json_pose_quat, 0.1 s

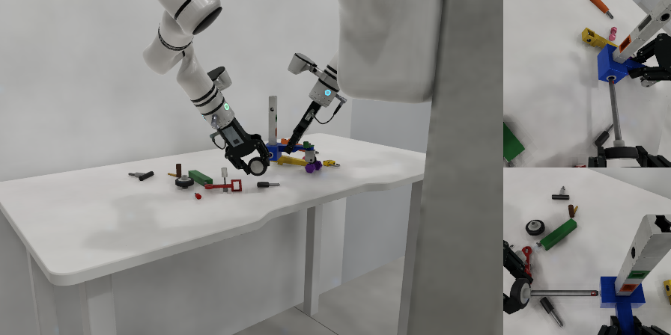R 317 -44 75, 42 26 -87, 54 -84 0, 18. L 276 109 66, -5 -62 -78, -74 -50 45, 44. Camera -465 763 318, 73 -63 -26, -65 -76 0
{"right": {"position": [0.317, -0.044, 0.075], "rotation": [0.070, -0.928, -0.272, -0.245], "gripper": 0.018}, "left": {"position": [0.276, 0.109, 0.066], "rotation": [0.311, 0.859, -0.391, 0.112], "gripper": 0.044}}

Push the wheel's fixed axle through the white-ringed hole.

{"right": {"gripper": 0.000}, "left": {"position": [0.278, 0.106, 0.066], "rotation": [0.311, 0.858, -0.392, 0.113], "gripper": 0.000}}
